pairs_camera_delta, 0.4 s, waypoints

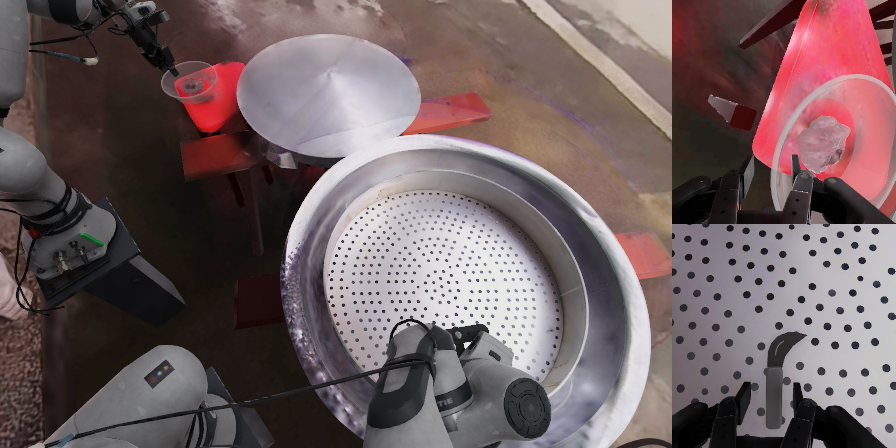R 223 321 778, -5 26 97, 99 -13 9, 46. L -579 -531 1241, 37 62 69, 79 17 -58, 41. Camera 902, 0 -48 -88

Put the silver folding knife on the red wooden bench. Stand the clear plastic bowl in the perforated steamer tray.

R: position x=+2 y=-1 z=+3 rotation rx=+0.6 ry=+0.7 rz=-0.2 grip=+1 | L: position x=+1 y=+3 z=-3 rotation rx=+0.1 ry=+0.0 rz=+0.0 grip=-1
